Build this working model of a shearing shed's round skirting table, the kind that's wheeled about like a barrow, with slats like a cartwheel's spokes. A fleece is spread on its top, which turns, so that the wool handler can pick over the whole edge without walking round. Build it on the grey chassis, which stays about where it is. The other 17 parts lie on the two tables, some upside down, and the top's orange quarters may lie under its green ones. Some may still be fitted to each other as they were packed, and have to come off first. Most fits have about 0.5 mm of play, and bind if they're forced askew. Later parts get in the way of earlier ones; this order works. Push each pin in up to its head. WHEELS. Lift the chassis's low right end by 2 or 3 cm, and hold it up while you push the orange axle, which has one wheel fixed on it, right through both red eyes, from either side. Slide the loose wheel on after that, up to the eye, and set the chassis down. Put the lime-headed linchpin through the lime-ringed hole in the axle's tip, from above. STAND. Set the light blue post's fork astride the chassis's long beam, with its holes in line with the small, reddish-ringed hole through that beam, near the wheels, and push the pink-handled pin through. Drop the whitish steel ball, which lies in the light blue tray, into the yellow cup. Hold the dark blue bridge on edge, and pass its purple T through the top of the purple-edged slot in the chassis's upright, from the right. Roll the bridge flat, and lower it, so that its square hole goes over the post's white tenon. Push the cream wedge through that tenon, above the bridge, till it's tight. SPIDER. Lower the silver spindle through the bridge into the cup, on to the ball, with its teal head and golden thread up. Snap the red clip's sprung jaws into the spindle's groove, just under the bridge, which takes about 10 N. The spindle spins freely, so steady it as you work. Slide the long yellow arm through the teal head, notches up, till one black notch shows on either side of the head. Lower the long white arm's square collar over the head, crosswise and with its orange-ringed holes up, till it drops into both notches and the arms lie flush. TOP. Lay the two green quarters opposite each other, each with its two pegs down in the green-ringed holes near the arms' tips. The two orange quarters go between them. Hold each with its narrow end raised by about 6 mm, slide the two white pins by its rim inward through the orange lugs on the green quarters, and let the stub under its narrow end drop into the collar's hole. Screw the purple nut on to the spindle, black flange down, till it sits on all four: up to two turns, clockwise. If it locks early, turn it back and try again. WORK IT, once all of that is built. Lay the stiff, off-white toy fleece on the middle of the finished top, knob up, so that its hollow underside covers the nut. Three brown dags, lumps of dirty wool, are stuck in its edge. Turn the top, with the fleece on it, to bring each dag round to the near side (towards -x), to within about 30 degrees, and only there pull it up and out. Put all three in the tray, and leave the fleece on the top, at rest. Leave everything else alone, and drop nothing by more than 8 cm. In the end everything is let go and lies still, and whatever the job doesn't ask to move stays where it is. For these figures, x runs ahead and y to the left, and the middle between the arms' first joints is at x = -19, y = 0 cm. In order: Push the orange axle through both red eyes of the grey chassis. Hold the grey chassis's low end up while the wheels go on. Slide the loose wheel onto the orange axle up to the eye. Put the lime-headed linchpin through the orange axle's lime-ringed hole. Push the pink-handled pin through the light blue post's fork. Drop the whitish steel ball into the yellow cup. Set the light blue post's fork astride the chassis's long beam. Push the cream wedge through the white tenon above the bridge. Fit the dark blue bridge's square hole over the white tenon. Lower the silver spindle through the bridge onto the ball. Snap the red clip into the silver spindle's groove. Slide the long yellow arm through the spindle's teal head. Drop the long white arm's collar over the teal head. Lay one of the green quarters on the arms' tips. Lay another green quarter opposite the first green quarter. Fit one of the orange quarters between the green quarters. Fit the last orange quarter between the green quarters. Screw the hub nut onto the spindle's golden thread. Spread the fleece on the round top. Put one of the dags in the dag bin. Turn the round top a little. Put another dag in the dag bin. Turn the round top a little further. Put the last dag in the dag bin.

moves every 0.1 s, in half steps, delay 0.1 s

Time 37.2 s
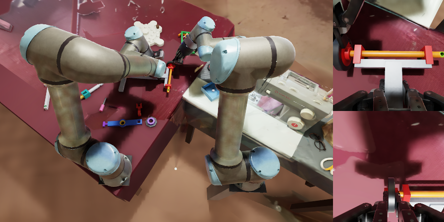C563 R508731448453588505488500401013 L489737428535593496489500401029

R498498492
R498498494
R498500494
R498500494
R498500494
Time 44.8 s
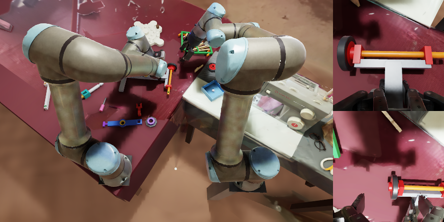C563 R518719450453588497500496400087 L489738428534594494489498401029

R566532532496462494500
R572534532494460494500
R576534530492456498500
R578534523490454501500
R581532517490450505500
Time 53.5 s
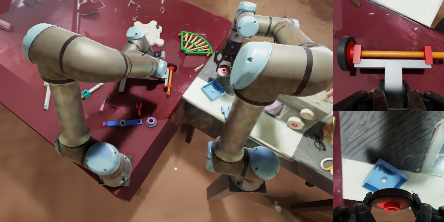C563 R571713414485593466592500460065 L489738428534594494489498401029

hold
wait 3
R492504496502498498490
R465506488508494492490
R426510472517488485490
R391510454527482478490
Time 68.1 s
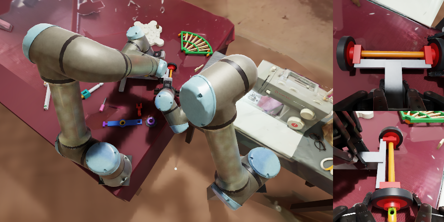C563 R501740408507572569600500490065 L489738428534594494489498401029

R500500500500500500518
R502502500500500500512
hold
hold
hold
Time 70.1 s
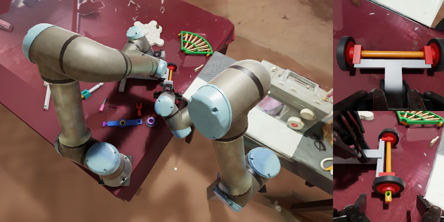C563 R502734399507572569599500490082 L489738428534594494489498401029

R507478480
R509478481
R511476481500502500500
R515474481498504502500
R515474481
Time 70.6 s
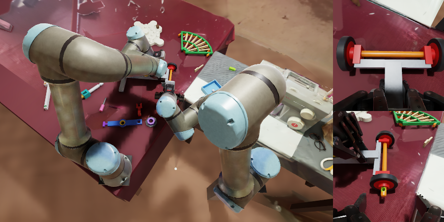C563 R504729394507573568599501489082 L489738428534594494489498401029

R515474483498504502500
R515474483
R513476485
R517478489498506502500
R522480497498510502500
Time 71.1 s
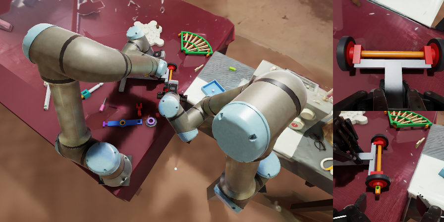C563 R507724390508574567599502486082 L489738428534594494489498401029

R528480502496514502500
R530480504496512502500
R528480502496512502500
R527482508498514504492
R527490512496516502492
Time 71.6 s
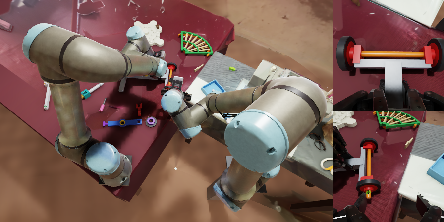C563 R513720390513576564597503477082 L489738428534594494489498401029

R529490520496516504492
R527490520496514504500
R527490518496514504500
R525490517496514502500
R525490517496514502500
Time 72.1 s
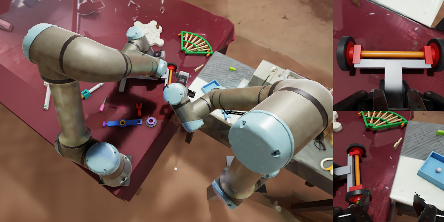C563 R520718394518578559594504466074 L489738428534594494489498401029

R525490519498514502500
R527490518498514504500
R527490518496516504500
R529488518496516504500
R525490519496514502500
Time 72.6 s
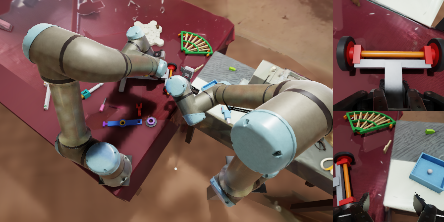C563 R526717397522581555589505456074 L489738428534594494489498401029

R525490517498512502492
R525490517496514502492
R527488518496516504493
R527490518496516504500
R527490518498514504500
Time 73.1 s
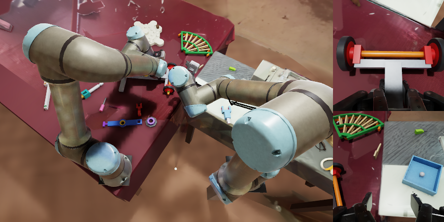C563 R531715401527583549584505446066 L489738428534594494489498401029

R525490517498514502500
R525490519496514502500
R525490519496514502500
R529490518496514504500
R527490518496514504500
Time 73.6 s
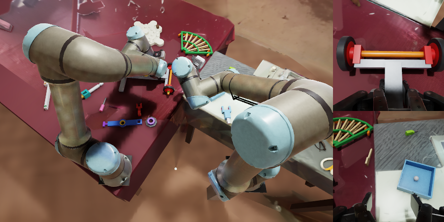C563 R537714405530585544577505437066 L489738428534594494489498401029

R527490518496516504500
R525490517498514502500
R525492517498514502493
R527492516496514502493
R527490520496516502493
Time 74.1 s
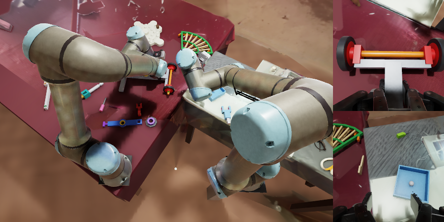C563 R543712408533586538570505429062 L489738428534594494489498401029

R529492518496516502500
R527492518496514502500
R525492517496514504500
R523494517496514502500
R525496519498516502500
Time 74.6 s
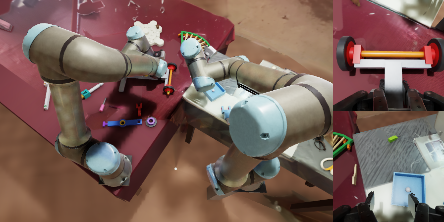C563 R549710412535588532561504421059 L489738428534594494489498401029

R527498520498516500500
R529498520498516500500
R527498520496516500500
R523498517498512500500
R523500517498512500492
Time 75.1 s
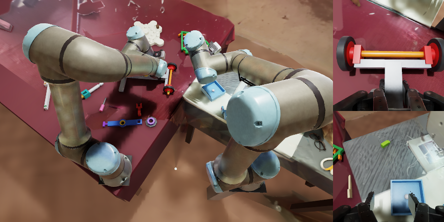C563 R555710416538589525551503414059 L489738428534594494489498401029

R523504519500514500492
R525506523500516498493
R525506523500516498500
R525506521498516498500
R521504519498514498500
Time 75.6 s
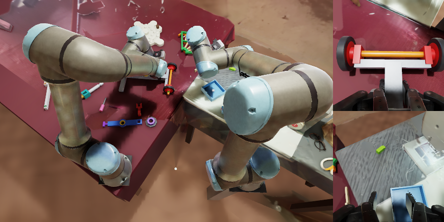C563 R560711420541589520542502409051 L489738428534594494489498401029

R519508519500514498500
R521508519500512496500
R525512523500516496500
R523510523500516496500
R523512523500516496500
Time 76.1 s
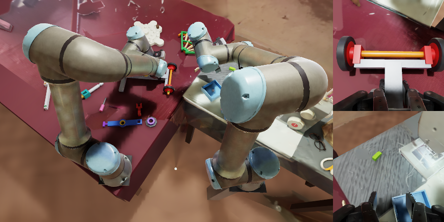C563 R565714425545588515531500405051 L489738428534594494489498401029

R521510519500514496500
R521510519500514496492
R521510521500514496492
R523512523500514496493
R523512523500514496500
